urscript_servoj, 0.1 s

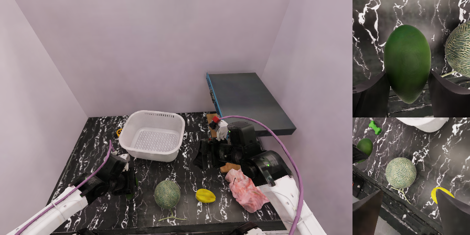R joints 20 62 77 -54 -23 13, 234 -145 308, 54 59 -59, 44 -80 -41, 76. L joints -34 64 49 -47 -3 -33, 201 163 126, 42 -21 -88, -3 -98 22, 49. Camera -68 -53 856, 69 0 -73, -3 -100 -3
servoj([0.3465, 1.0802, 1.3394, -0.9446, -0.3962, 0.2339]) # right
rq_move(31) # right
servoj([-0.5908, 1.1098, 0.8484, -0.8186, -0.0526, -0.5818]) # left
rq_move(111) # left

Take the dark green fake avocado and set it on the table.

servoj([0.3432, 1.0802, 1.3389, -0.9471, -0.4010, 0.2345]) # right
rq_move(30) # right
servoj([-0.6592, 1.1855, 0.8004, -0.8479, -0.2238, -0.6192]) # left
rq_move(234) # left
